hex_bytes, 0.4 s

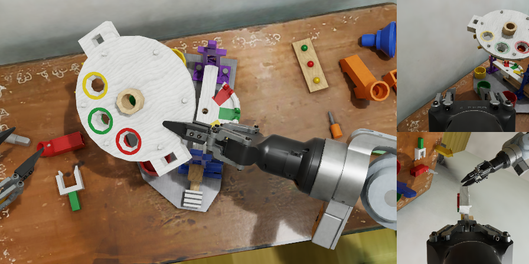R -48 597 150, -94 10 31, -23 -89 -40, 8. L -263 659 140, 45 51 73, 82 9 -56, 50. Camera 864, -2 97 23, 100 2 0

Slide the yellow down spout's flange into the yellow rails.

89988B8708149A184BFFF62D7AE69C80887F7C47F7
